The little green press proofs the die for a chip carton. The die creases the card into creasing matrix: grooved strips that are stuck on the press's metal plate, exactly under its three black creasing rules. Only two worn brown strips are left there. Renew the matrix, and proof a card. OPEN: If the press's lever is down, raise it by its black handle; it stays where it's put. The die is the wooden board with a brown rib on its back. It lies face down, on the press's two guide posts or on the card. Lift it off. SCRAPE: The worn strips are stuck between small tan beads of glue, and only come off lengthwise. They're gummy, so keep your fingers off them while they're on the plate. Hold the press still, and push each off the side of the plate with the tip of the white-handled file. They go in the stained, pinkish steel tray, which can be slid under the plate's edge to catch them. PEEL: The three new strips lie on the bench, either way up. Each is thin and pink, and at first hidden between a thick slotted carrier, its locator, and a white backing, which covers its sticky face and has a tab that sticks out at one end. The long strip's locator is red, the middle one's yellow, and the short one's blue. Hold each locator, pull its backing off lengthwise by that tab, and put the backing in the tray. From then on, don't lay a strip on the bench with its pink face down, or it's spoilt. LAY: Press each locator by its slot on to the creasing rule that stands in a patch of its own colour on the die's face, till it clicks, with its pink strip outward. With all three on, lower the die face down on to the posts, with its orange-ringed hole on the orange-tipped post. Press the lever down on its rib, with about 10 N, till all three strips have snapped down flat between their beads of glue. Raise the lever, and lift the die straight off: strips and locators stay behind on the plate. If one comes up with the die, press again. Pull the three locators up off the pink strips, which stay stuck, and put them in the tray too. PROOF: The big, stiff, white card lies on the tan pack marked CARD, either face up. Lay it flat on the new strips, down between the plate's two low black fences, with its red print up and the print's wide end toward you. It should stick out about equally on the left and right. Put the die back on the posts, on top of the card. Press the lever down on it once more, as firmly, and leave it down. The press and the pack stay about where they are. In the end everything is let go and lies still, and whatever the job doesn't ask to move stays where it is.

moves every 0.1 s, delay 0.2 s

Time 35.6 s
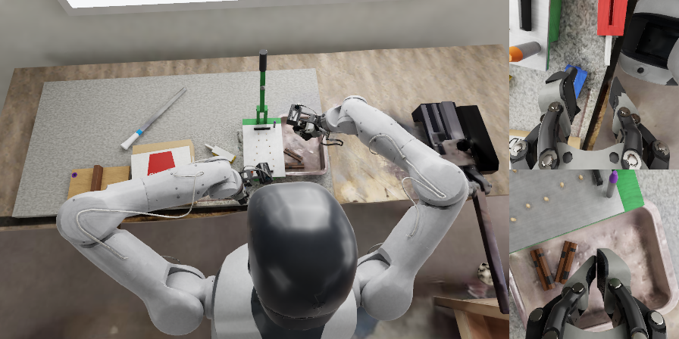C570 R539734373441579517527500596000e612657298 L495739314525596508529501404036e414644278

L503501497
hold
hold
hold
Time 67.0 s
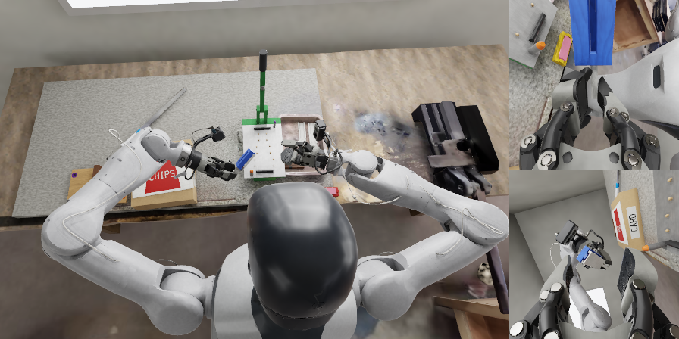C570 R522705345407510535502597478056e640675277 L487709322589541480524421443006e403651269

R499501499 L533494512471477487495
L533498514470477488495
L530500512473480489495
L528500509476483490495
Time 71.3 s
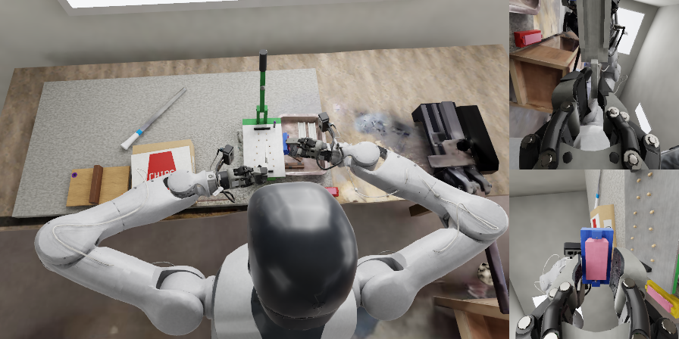C570 R531713351409525534524597494034e640674276 L512703323597511523506402519006e398656265

R560498480513502489490 L530519510526502528495
R559497479513501490490 L530519510526503528495
R558496479513502491490 L530519510526503528495
R557495480513502492490 L530519510527502527495
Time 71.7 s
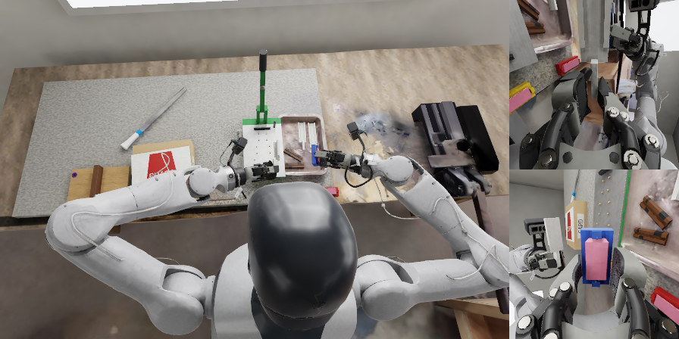C570 R555716342415537538544589512034e649689252 L522711328588536531542410487006e411644273

R550496481511502493490 L530519510527502527495e561476516
R543499483509502493490 L530520509526503528494e566481514
R529500488506501496490 L532521514524502529495
R518500493503501498490 L533523518523500530495
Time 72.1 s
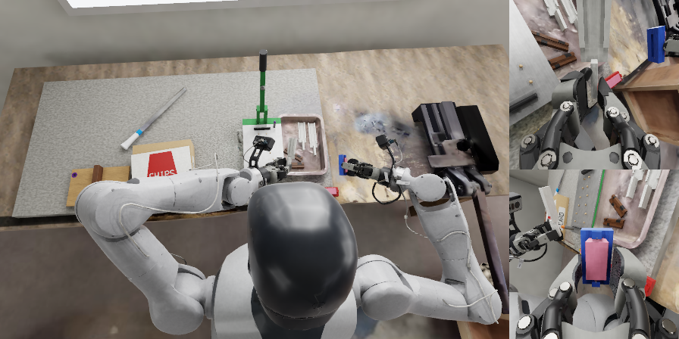C570 R577716333421542544556579526034e647708233 L532720334568554549573446458006e435633280

R509500497 L529525533507494527495
R504499500 L523527545492487522495
L511516552481481510495
L503513546472479501495e513534527
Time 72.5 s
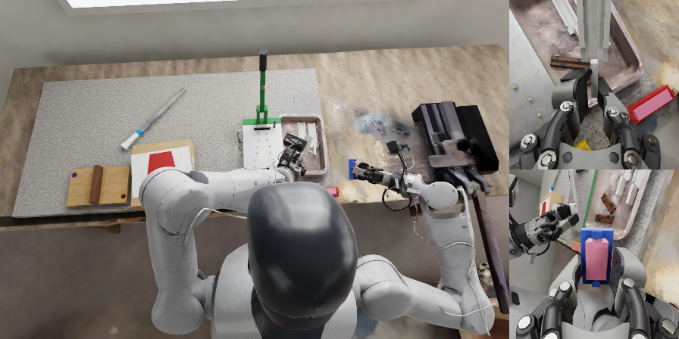C570 R583716330422542546559576529034e644712227 L542730346538569562589489456006e465631285

L496508544474480498495e505538528
L498508536477483496495
L498510527483487497495
L498510522487490498495
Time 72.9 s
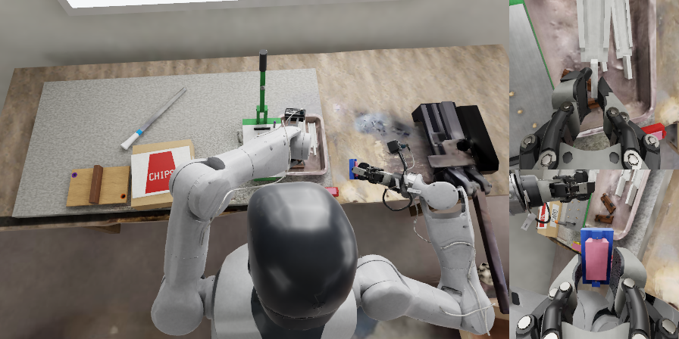C570 R583716331422542547559576529034e644712227 L542735363521589540598483487006e474644293

L499520511491494499495
L500527508496496500495e501529512
L500526501e497523510
L503520497
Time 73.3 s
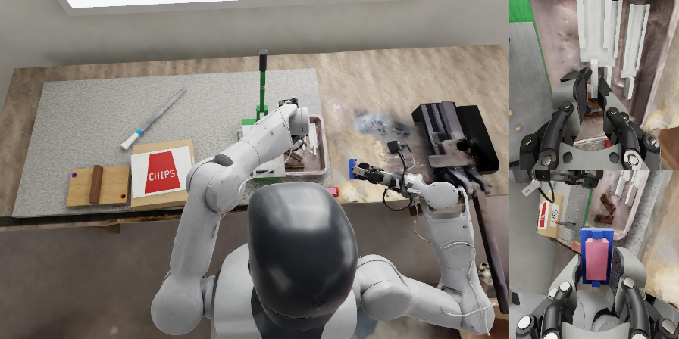C570 R583716331422542547559576529034e644712227 L541740371518594528598480502006e479655298

L501510499
L500504499
L501501500
hold
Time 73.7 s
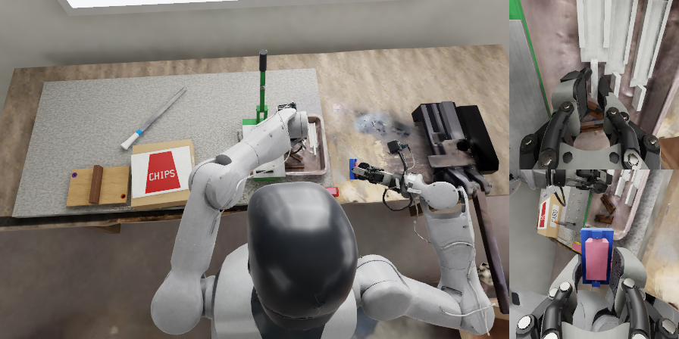C570 R583716331422542547559576529034e644712227 L541747371518595526598480504006e478661300

hold
hold
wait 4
L500500500500500499518
L500499500500500499518
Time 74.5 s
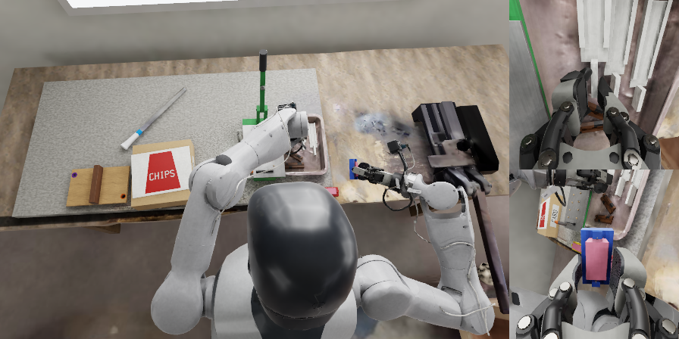C570 R583716331422542547559576529034e644712227 L541747371518595526598480504006e478662300

L499499500500500500514
hold
L497488497
L495477494
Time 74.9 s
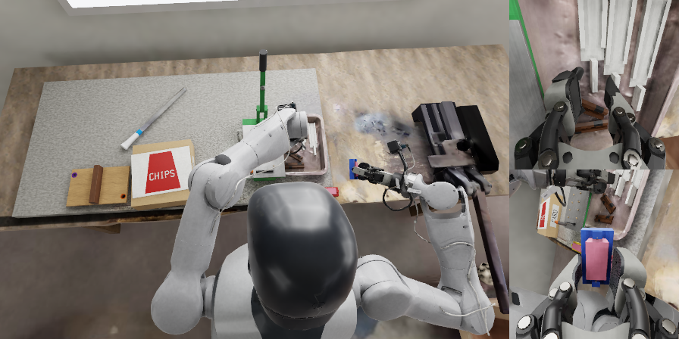C570 R583716331422542547559576529034e644712227 L542747371519595526598479504023e478661300

L485469493502502504527
L477469491504505509526e486470491
L462469489508511518515e489463484
L452469486510516525500
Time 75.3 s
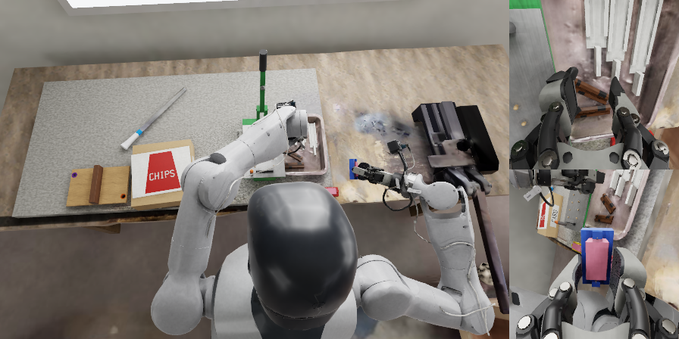C570 R583716331422542547559576529034e644712227 L537739368515595527599484501041e475653298

L443468486512518529500
L440467487512518530500
L438469486511516528500
L438471485511515526500e483466467
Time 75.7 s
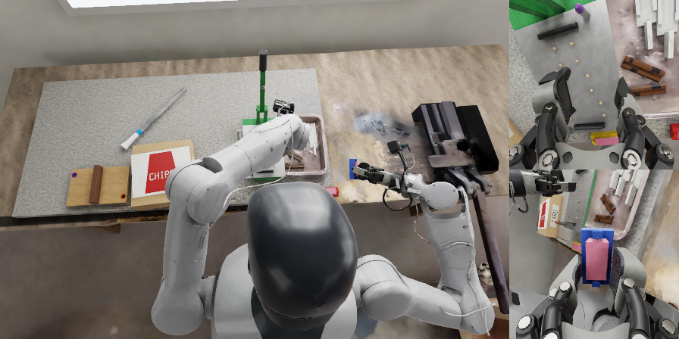C570 R583716331422542547559576529034e644712227 L518727362489591540595522477049e472637288

L436476485509512521500e474472470
L437482482506509516500
L435488483505505510500
L434492483503502506500
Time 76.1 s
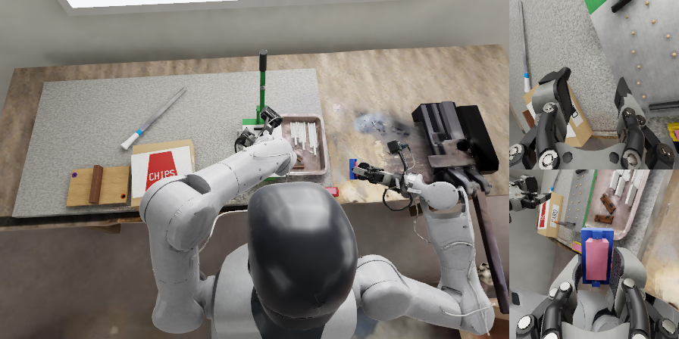C570 R583716331422542547559576529034e644712227 L492716356469577556575556464049e466623275

L433499484501498501500
L434503484500495496500e447496481
L434507483498493492500e440502481
L435510484497492489500
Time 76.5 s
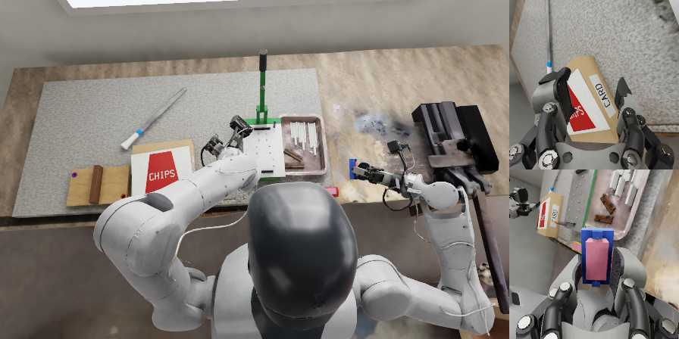C570 R583716331422542547559576529034e644712227 L466714349465573559570562465049e451618264

L435511484497491489500
L435511484497490489500
L435511484497490489500
L435510485498490489500e453521468
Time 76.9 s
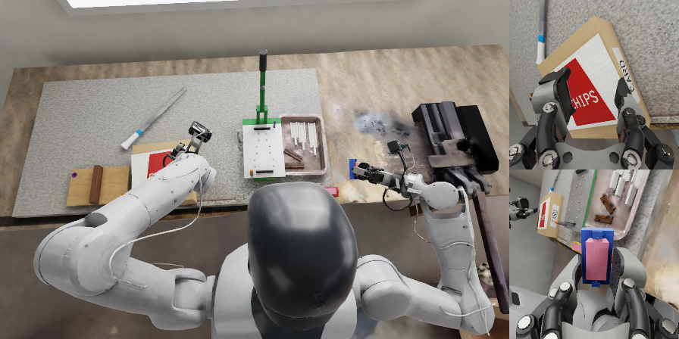C570 R583716331422542547559576529034e644712227 L439719343470580553581550470049e429620254

L435510486498490489500e456524468
L436511485498490488500
L434510485498489489500
L434510485498489489500
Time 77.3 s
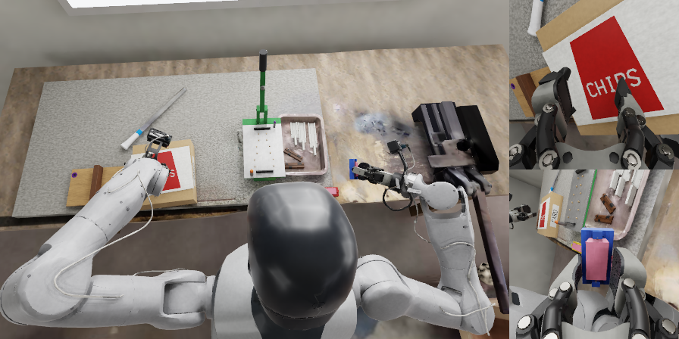C570 R583716331422542547559576529034e644712227 L413724336478586546591535479049e412627242

L434510485498490489500e477523483
L433510485498490490500e478525487
L435510487498490489500
L436510486497490490500
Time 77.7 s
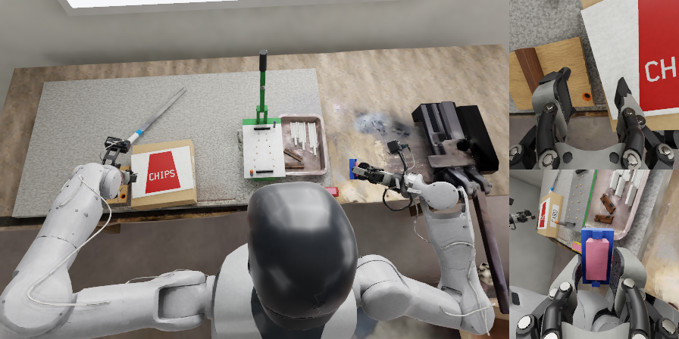C570 R583716331422542547559576529034e644712227 L387728329486591540598519490049e403635235

L446509488498491492500
L457509490498493493500
L467508493499495494500
L471506494499495496500
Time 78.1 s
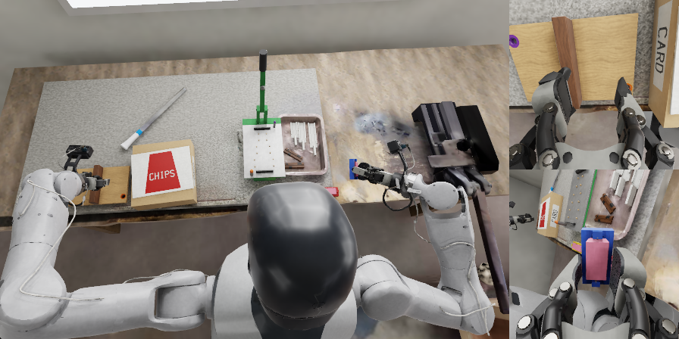C570 R583716331422542547559576529034e644712227 L364731324494593535600506501049e397644235

L485503497499497497500
L496501500e496507498
L501501501e497505497
hold
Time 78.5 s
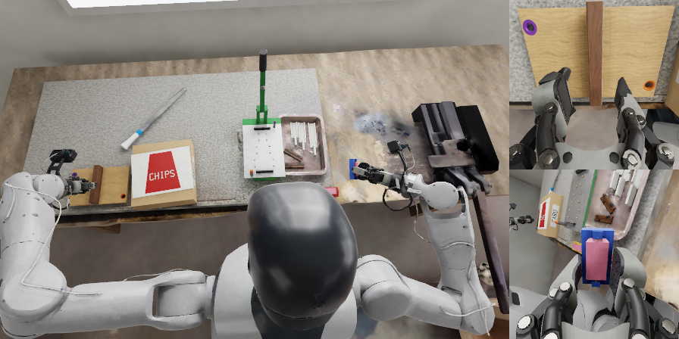C570 R583716331422542547559576529034e644712227 L355733321498594533600501506049e394649236

hold
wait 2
L501508504
L501516507
L501525508
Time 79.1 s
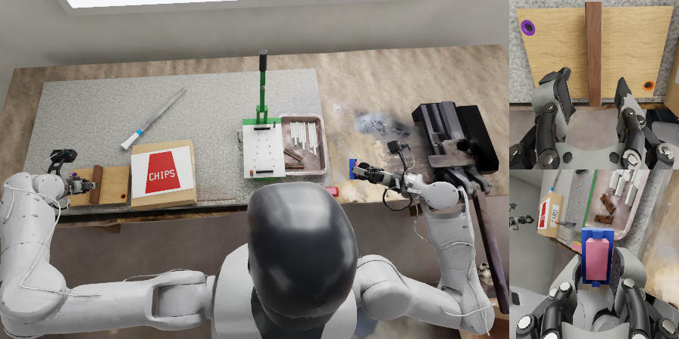C570 R583716331422542547559576529034e644712227 L355734322498594533600500506049e393650236

L500528509500499500500
L501522507
L502515505
L500507503500500500460
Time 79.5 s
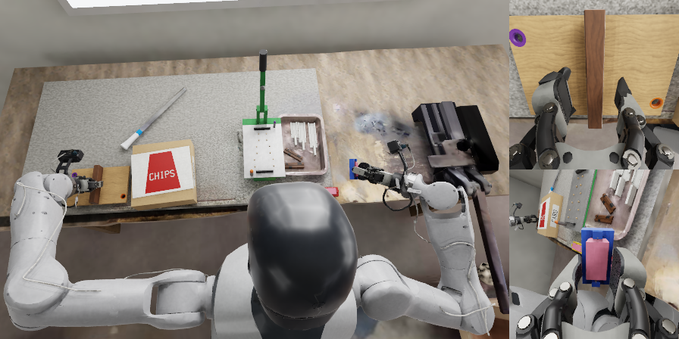C570 R583716331422542547559576529034e644712227 L355743325497594533600500507049e391655239

L500503500500500500460
L500500500500500500473
L500500500500500500488
L500500500500500500488
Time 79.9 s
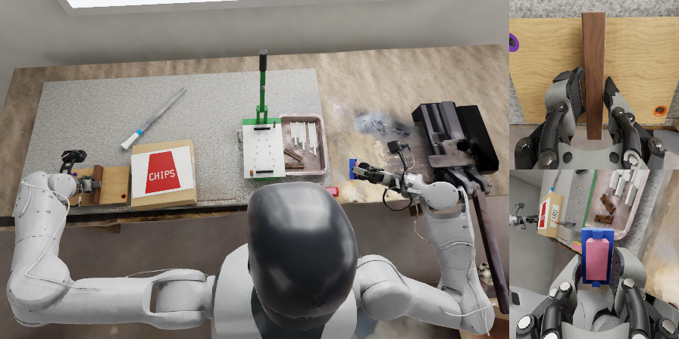C570 R583716331422542547559576529034e644712227 L355745326497594533600500507022e391657240

L501500500500500500488
R488497502501499502490 L501488500
R475493504502498504490 L500476500
R453488505503494506490 L501456503
R439483507503493507490 L501444503501500499490
R433483506503491507490 L517444505505502493490
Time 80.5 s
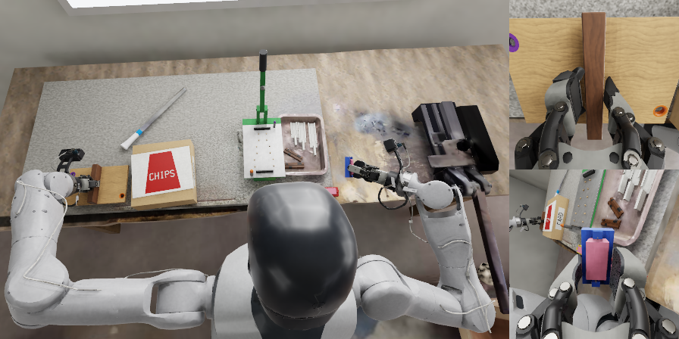C570 R576714332420537547554578531034e645710230 L355739325498595532600500507022e392654239

R433484506504491508490 L533450506507503487490
R433488506503491507490 L550463505508505481490
R432491505503491506490 L558471506510506478490e494513479
R432495505503491506490 L562476505510507476490e492518480
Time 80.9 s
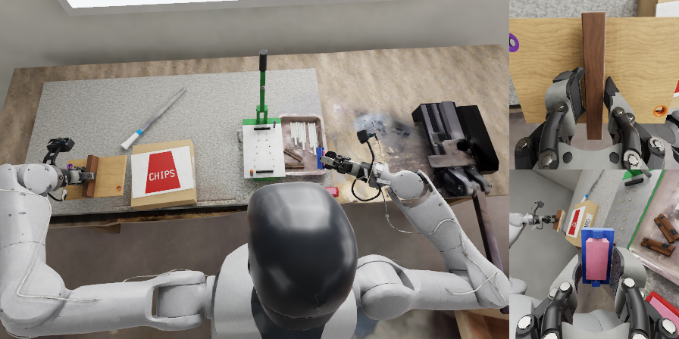C570 R551705337411522541539583540034e649696246 L366720327513592538599485503022e394650235

R432501505502491506490 L563475507511507475490
R430504506502491505490e458454574 L562476506510506476490
R429503505502490506490e451473570 L562478504510506476490
R430503505503490507490 L563479504510506476490
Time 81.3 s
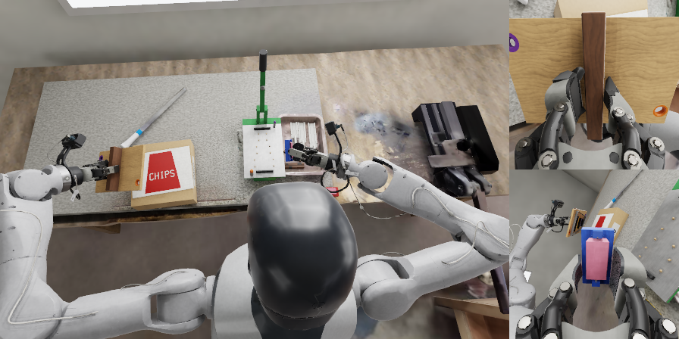C570 R524699340406507533523584549034e641672271 L391710329546575547587452490022e392655228

R431503506503491507490 L563481504510507475490
R440504502502493505490 L564482504510507475490
R449505499501495504490 L564483504509506475490
R465505497500497502490 L564484503509507474490
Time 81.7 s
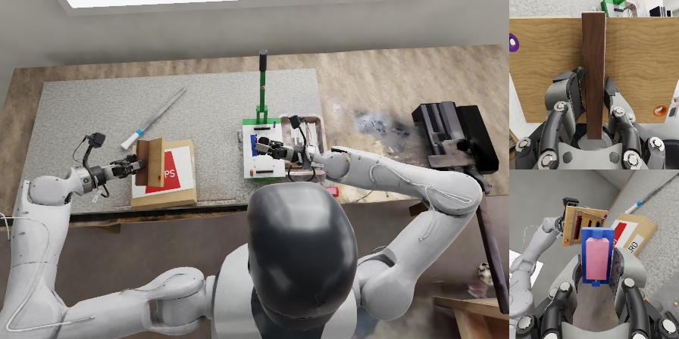C570 R498698344403495522508583555034e622666295 L417702331573546550564428474022e390659225

R476505496 L564485503510507474490
R488502498 L565486503510507474490
R495501498 L565486502509507474490
L557489501507506477490
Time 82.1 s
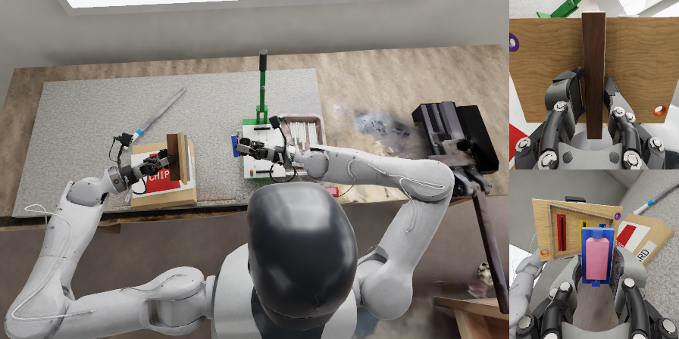C570 R486699343402492519504583556034e612667303 L444696334588509547531415458022e388669229

L550490501507506480490
L534491501505504486490
L522492500503503490490
L509495500502501495490
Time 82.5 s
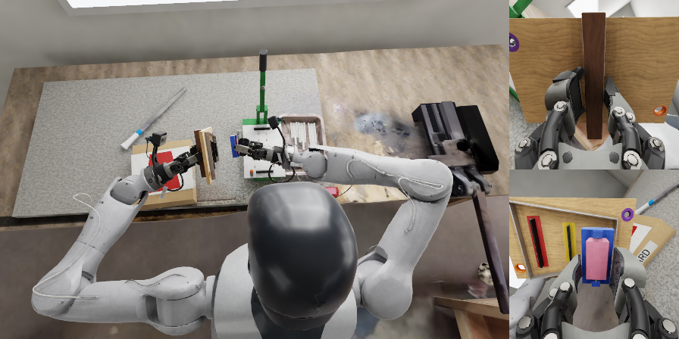C570 R485699343402492519504583556034e611667303 L466692335590478539502415447022e386686237

L502496500
L499497500
L500497500
L500497500
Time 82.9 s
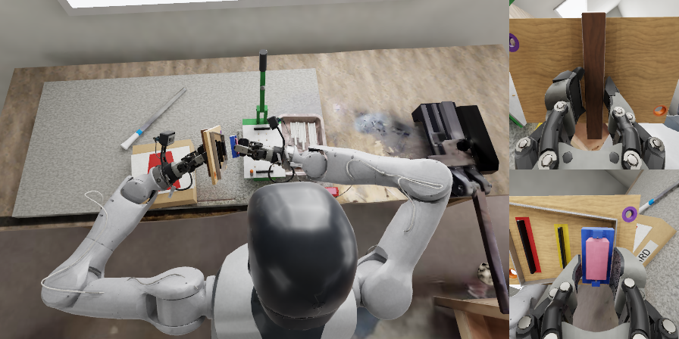C570 R485699343402492519504583555034e611667303 L470691335589472537497416445022e386691240

L500497500
L500497500
L500498500
L499498500
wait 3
R494501499502500500490
R487502498504500499490
R486503497503499499490
R489501498
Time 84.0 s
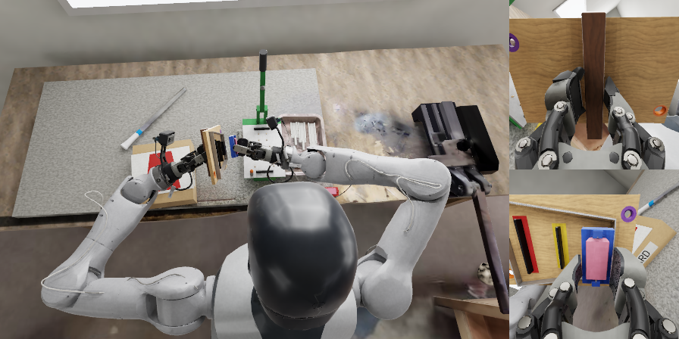C570 R483699343402492519504582557034e610667304 L469691335589472537496416445021e386691240

R490501499500500500507
R489501499
R488502499
R489502499
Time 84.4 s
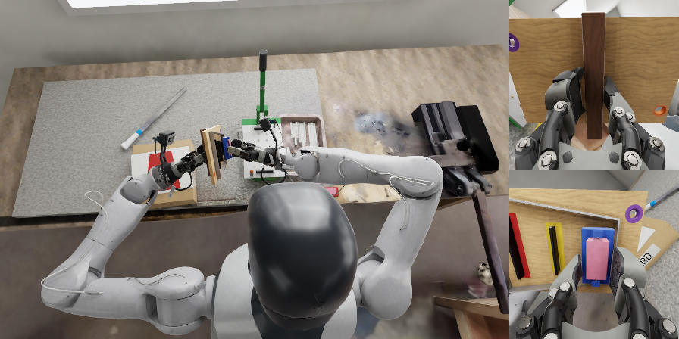C570 R479700342402492519504581558034e606668306 L469691335589472537496416445021e386691240

R493501498
R496500497 L503499498
R498499497 L503500498
R498499497 L503500498
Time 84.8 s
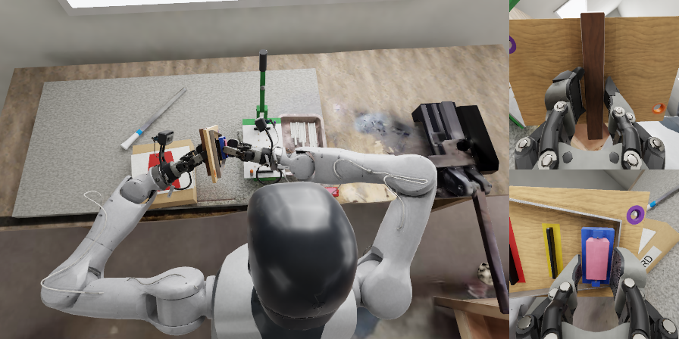C570 R476701343402492520505581558034e603668307 L469691336588472538497416445022e386691240

R498499497 L503500498
R498499497 L503500498
R498499497 L503500498
R498499497 L503500498
R498499497 L503500498
R498499497 L503500498
R498499497 L503500498
R498499497 L503500498
R498499497 L503500498
R497499497500497499504 L503500498
R497499497500496498500 L503500498
R497499497501496498500 L503500498
R497498497501495498500 L503500498
R497498497501497498500 L503500498
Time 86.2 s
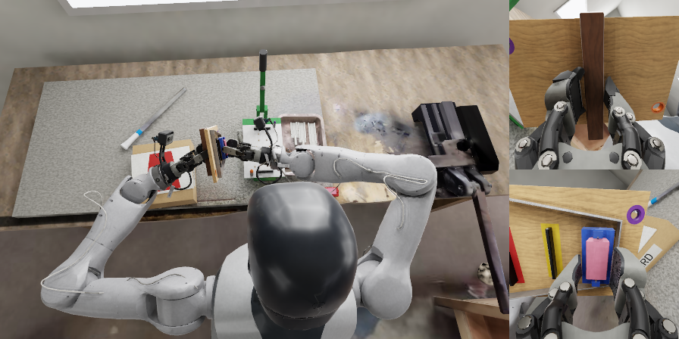C570 R476701342402494517505581558034e603668307 L469691336588472538497416445022e386691240

R497498497 L502500498
R498498497 L503500498
R498499497 L503500498
R498499497 L503500498
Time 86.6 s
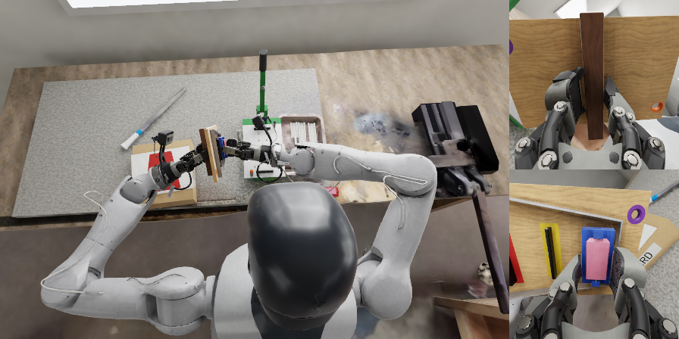C570 R475701343401496514505581558034e602667307 L469691336588472538497417445022e386691240

R498499497 L503500498
R498499497 L503500498
R498499497 L503500498
R498499497 L503500498
R498499497 L503500498
R498499497 L503500498
R498499497 L503501498
R498499497 L503501498
R499499498500499500514 L503500498
R500500500500499500509 L503500498
hold
R502501503
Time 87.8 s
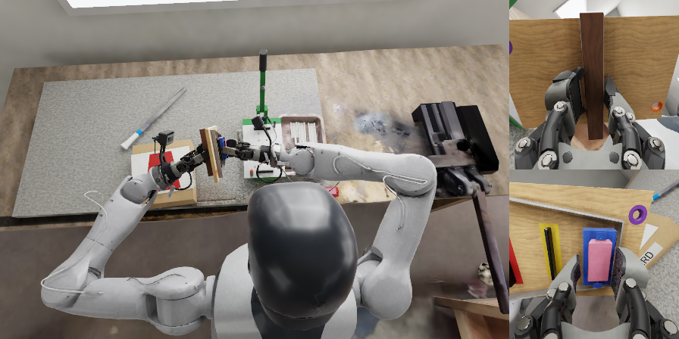C570 R475701342401496513504581558040e602667307 L469691335588472537496416445022e386691240

R514500504
R527500506
R547505503505497493508
R559510497509493487508
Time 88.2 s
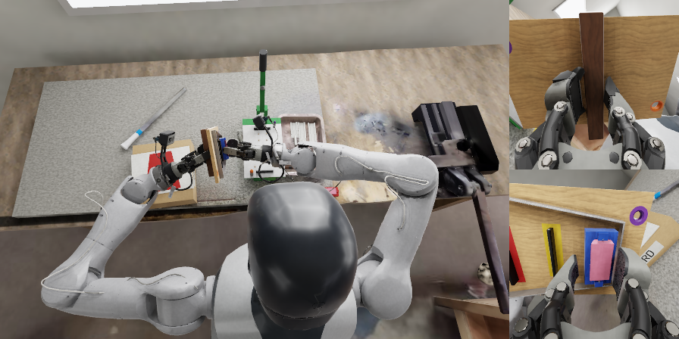C570 R476701342401496512504581558043e603667306 L470691335589472537496416445022e386691240

R566513494513491481505
R566517488516489476500
R566517487517488475500
R565518486517488476500e529492467
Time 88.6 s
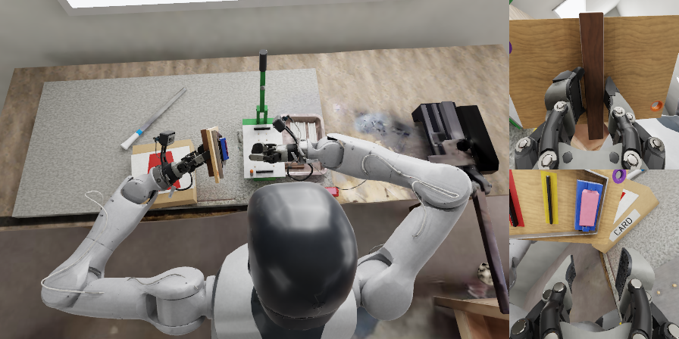C570 R500708338402518499512570571050e618662296 L470691335589472537496416445022e386691240

R563521486516488476500e527498469
R562522486515488477500
R560524485516488477500
R559526485516488477500
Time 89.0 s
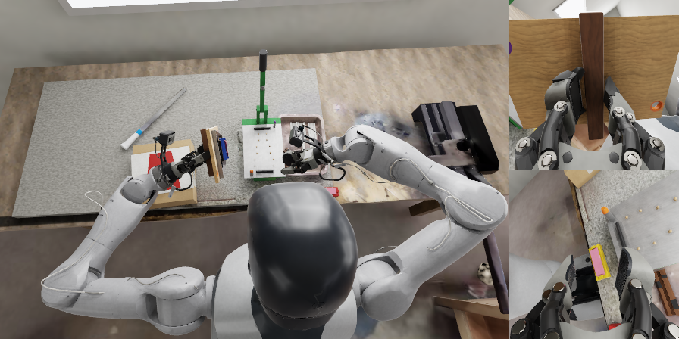C570 R527718331417555489517544588050e629658284 L470691335589472537496416445022e386691240

R557528483515487478500
R557529483514487478500e522517474
R550527484512489480500e521521475
R542522486511491484500
